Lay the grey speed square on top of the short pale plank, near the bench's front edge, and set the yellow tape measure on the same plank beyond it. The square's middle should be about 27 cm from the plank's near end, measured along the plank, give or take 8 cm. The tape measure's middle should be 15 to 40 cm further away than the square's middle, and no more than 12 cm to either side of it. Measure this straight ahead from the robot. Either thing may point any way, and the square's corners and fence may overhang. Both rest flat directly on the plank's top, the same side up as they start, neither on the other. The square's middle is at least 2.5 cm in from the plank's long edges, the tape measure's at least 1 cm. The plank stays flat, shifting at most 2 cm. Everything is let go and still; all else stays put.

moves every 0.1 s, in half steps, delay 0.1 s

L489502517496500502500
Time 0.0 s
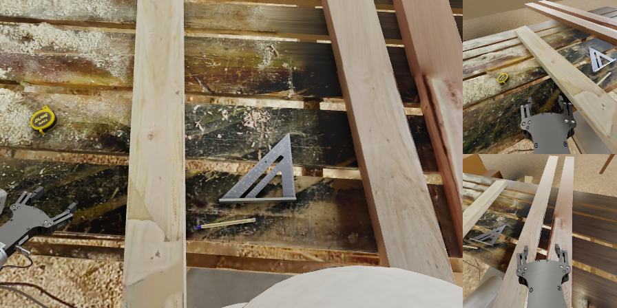C570 R623642303471559575594503534071e617644189 L411671289534557575591502458071e429645176

L478506535492500502500
L461510562490500504500
L450512578486500507500e401470565
L439512597482500507500e388458587
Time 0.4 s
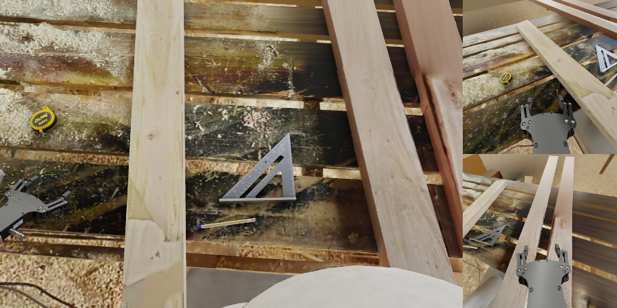C570 R623642303471559575594503534071e617644189 L405673298532563571591501459071e420644183

L433518601478500509500
L431514609480498509500
L429514611480498509500
L429522610482498509500
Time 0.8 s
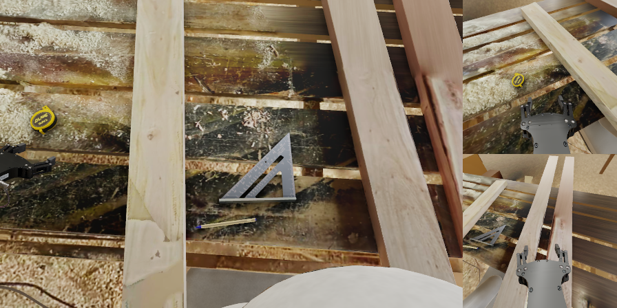C570 R623642303471559575594503534071e617644189 L392677318527574562591500460071e401636204

L429528608484498509500
L440538591488498505500
L448540579492498504500
L467536558
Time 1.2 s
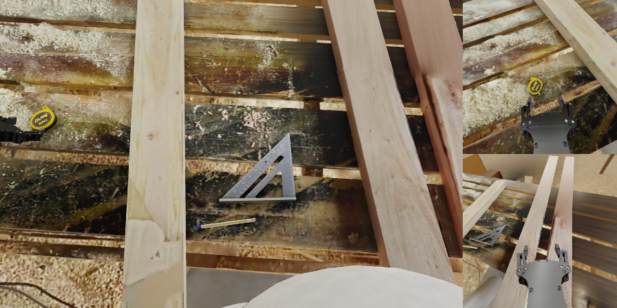C570 R623642303471559575594503534071e617644189 L378685337523582553592500461071e395628229

L482526545
L491514522
L500504510
hold
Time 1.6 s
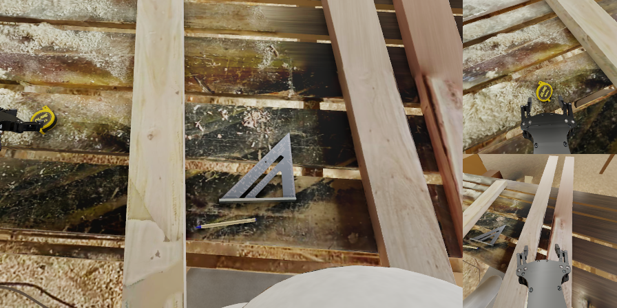C570 R623642303471559575594503534071e617644189 L375690344522582553592500461071e398629240

hold
hold
L504516504498502500500
L506530508
L511542514498502500500
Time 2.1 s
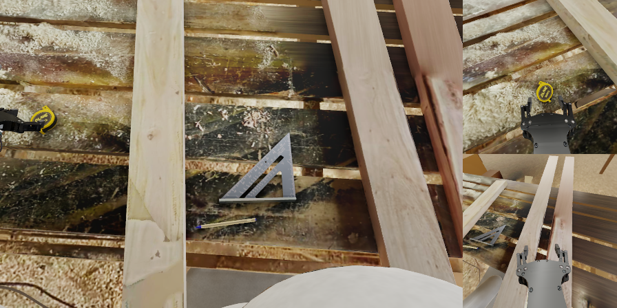C570 R623642303471559575594503534071e617644189 L375693345523582552592500460071e400629243

L509548518
L511544520
L509538518
L507526514
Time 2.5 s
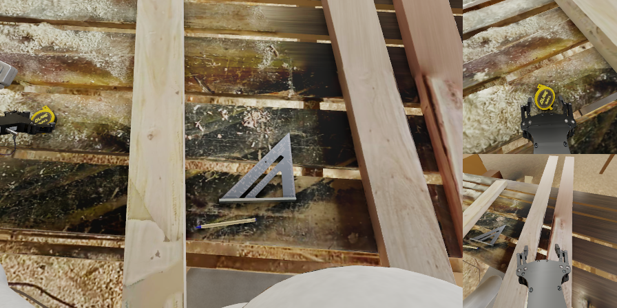C570 R623642303471559575594503534071e617644189 L377702348523583551591500460071e403631248

L504520510
L500508506500500500460
L500502502500500500460
L500500500500500500460
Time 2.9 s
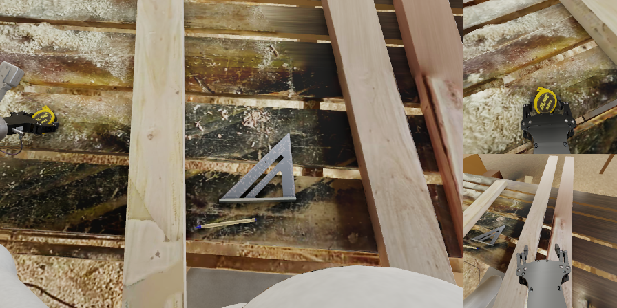C570 R623642303471559575594503534071e617644189 L377704349523583551592500460056e405631251

L500500500500500500460
L500500500500500500460
L500500500500500500460
hold
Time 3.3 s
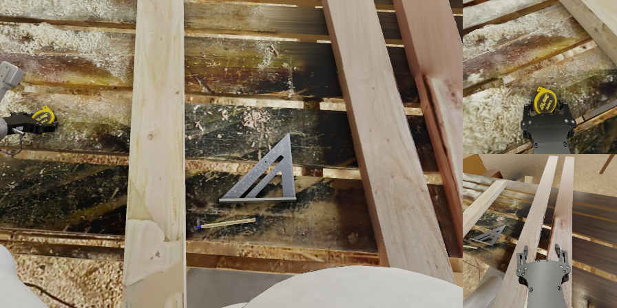C570 R623642303471559575594503534071e617644189 L377704349523583551592500460056e405631251

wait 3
L500484500
L500468500
L498440502
L498424500
L524412505502502502490
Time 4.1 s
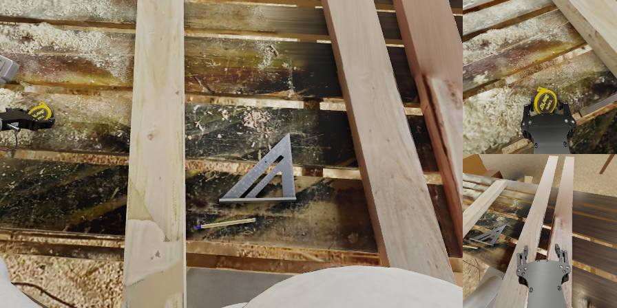C570 R623642303471559575594503534071e617644189 L378694349523583551592499460056e402630248

L552410506502506502490
L595442510502512500490
L617476510500514500490
L633498512500516500490
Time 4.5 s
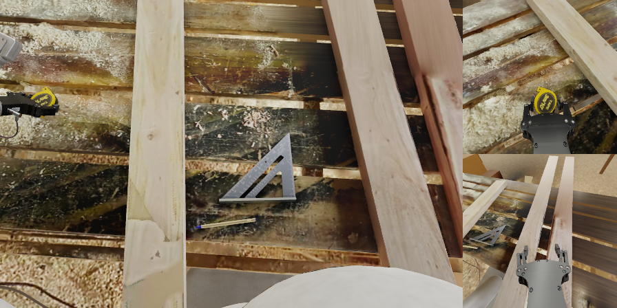C570 R623642303471559575594503534071e617644189 L394683350526583549589500454056e400631243

L635498514502516500490
L635500512500514500490e516520507
L635500510500514500490e521520515
L635498512500516500490
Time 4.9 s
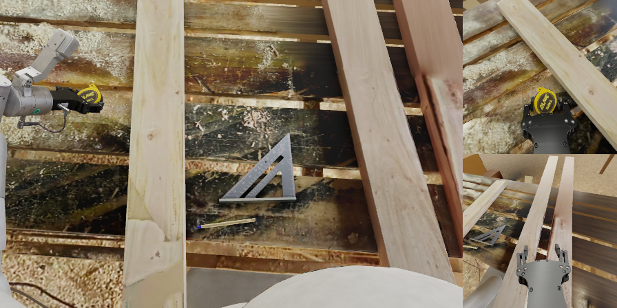C570 R623642303471559575594503534071e617644189 L421683353530583547584500446056e405636244

L637496513502516498490
L627498514502514500490
L617502512500514500490
L584522508500510500490
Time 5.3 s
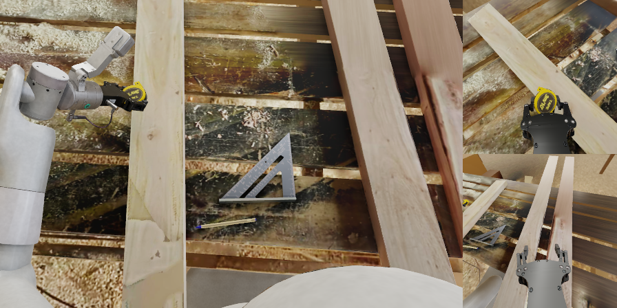C570 R623642303471559575594503534071e617644189 L446684355535583543578500438056e411640249

L554542505502506500490
L524546501
L508540498
L498522500
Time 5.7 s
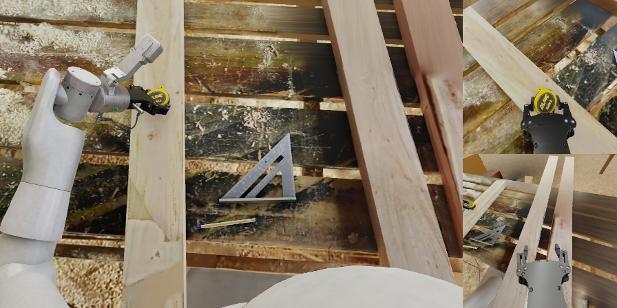C570 R623642303471559575594503534071e617644189 L453691356536583543577500436056e415644251

L500514500
L500504500500500500516
L500502500500500500516
L500500500500500500514
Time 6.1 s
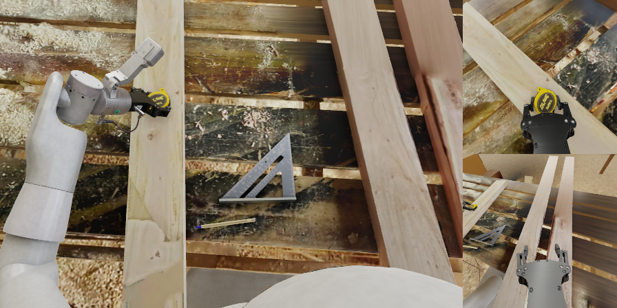C570 R623642303471559575594503534071e617644189 L453693356536583543577500436066e416644250

hold
hold
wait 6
L496482496
L494464494
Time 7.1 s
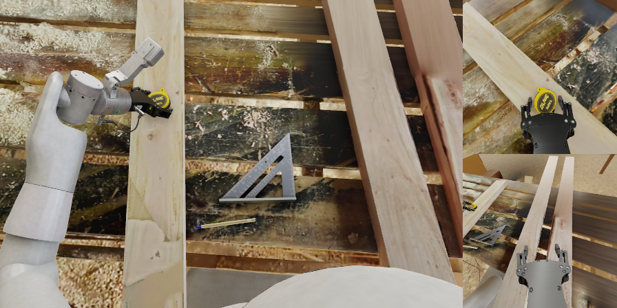C570 R623642303471559575594503534071e617644189 L453692355536583543577500436070e415643250

L497432486500502500500
L503410478500506500500
L542434450502522500500
L580470424502536502500
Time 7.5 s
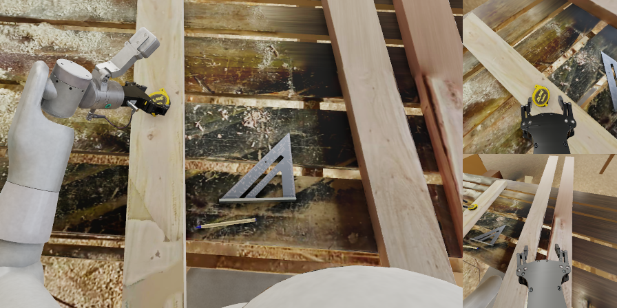C570 R623642303471559575594503534071e617644189 L456678350539583540572500431070e411640249

L601498403498542502492
L601500403500544502492
L602502405500544500488
L601502403498544500492
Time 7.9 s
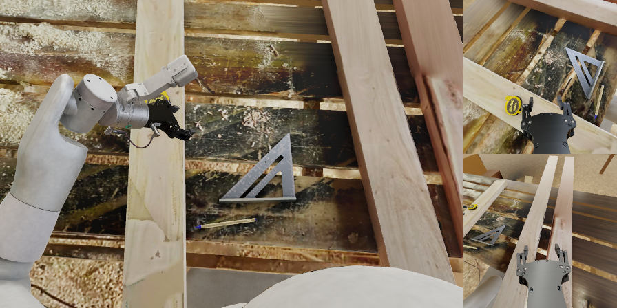C570 R623642303471559575594503534071e617644189 L477677331549583526548500412061e408639247

L600502405498542502488
L602498407500542502492e501486520
L604504407502542502489e507490526
L598514407502542502492
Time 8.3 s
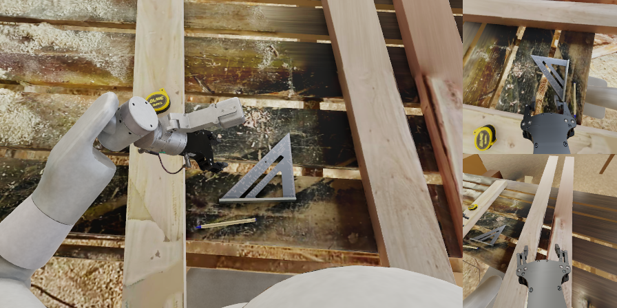C570 R623642303471559575594503534071e617644189 L497678311553584511520500402047e409639249

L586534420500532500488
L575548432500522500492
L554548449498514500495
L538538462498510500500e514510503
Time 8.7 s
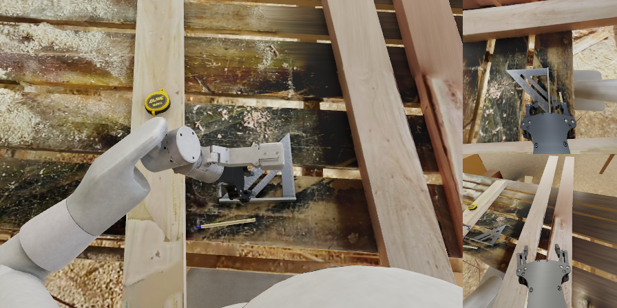C570 R623642303471559575594503534071e617644189 L511685299554584502504500400036e413641251

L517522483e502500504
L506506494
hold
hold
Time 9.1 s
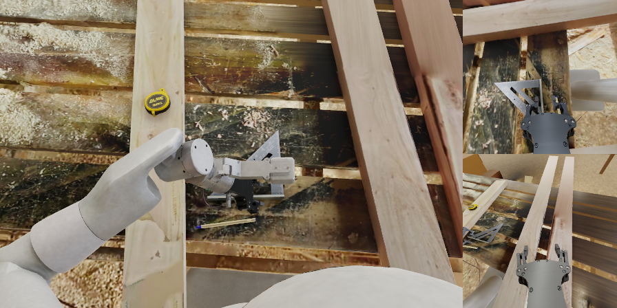C570 R623642303471559575594503534071e617644189 L514689296554584500501500400036e415642252

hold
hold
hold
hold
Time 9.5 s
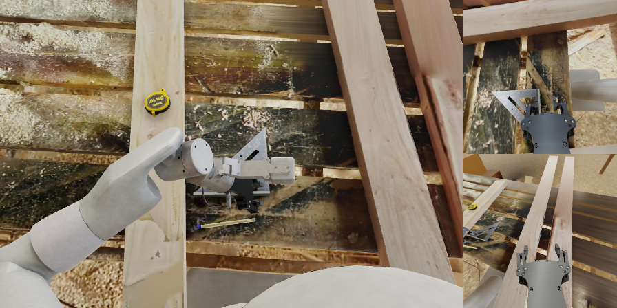C570 R623642303471559575594503534071e617644189 L514689296554584500501500400036e414642252

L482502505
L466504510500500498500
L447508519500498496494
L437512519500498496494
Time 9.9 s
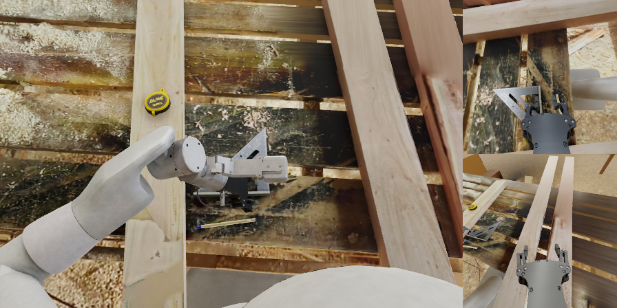C570 R623642303471559575594503534071e617644189 L509689297555583500500500400034e412641250

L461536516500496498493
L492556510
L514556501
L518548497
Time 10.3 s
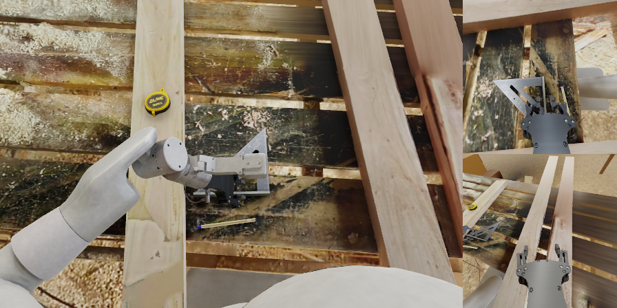C570 R623642303471559575594503534071e617644189 L505696300556583501502500400028e410641246

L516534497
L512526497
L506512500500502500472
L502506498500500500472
